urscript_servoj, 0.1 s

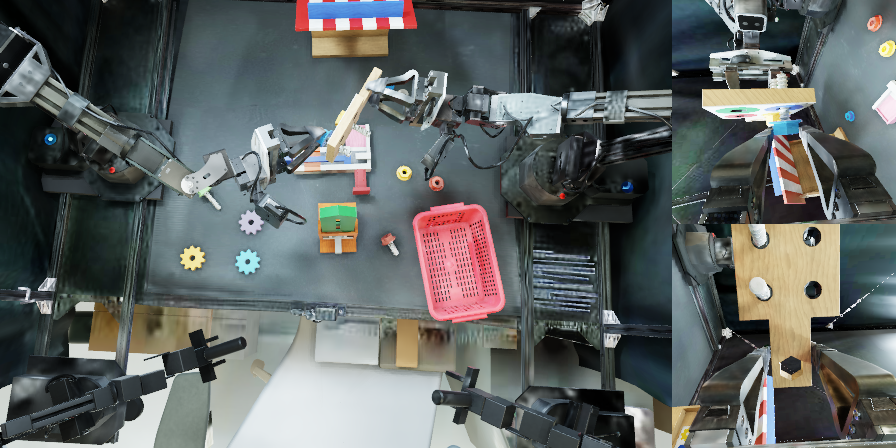R joints -10 -23 53 -12 -35 -81, 44 -59 314, 4 100 6, -3 -5 100, 38. L joints -28 -9 32 -89 -54 158, -30 26 293, 44 -87 -22, -15 17 -97, 24. Camera -311 -21 1048, 18 1 -98, 6 -100 0
servoj([-0.1726, -0.4059, 0.9325, -0.2078, -0.6071, -1.4053]) # right
rq_move(91) # right
servoj([-0.4897, -0.1503, 0.5555, -1.5553, -0.9421, 2.7499]) # left
rq_move(151) # left

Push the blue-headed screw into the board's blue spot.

rq_move(166) # right
servoj([-0.4967, -0.1059, 0.5000, -1.5651, -0.9565, 2.7608]) # left
rq_move(205) # left
